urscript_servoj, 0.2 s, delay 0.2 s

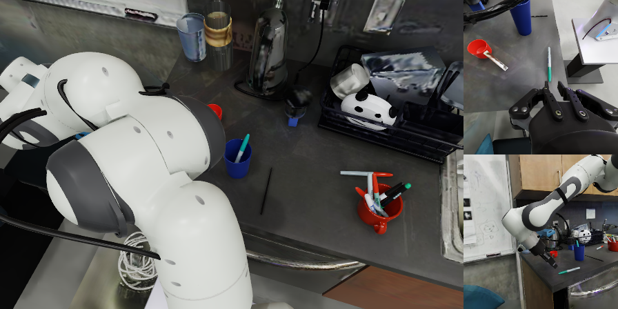R joints 32 31 30 -98 -30 88 -16, 335 387 64, -4 -62 -79, -100 5 1, 30. Camera 14 -17 836, 47 17 -86, 31 -95 -2
servoj([0.5620, 0.5478, 0.5311, -1.7176, -0.5160, 1.5328, -0.2828])
rq_move(167)

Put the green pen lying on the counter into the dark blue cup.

servoj([0.5522, 0.5376, 0.5277, -1.7588, -0.5173, 1.5641, -0.2798])
rq_move(169)
